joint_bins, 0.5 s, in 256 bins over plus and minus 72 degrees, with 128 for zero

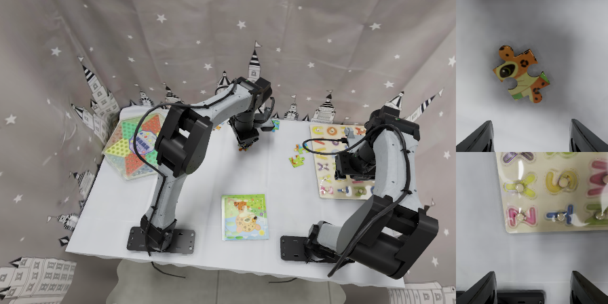R joints -22 75 62 -76 0 -22, 190 -306 135, 0 0 -100, 0 -100 0, 54. L joints -34 123 100 -67 0 32, 342 -2 61, 0 0 -100, -92 -40 0, 55. Camera -120 20 827, 47 3 -88, 6 -100 0

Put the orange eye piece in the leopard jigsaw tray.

128 128 128 128 128 128 143 128 129 124 133 128 99 143
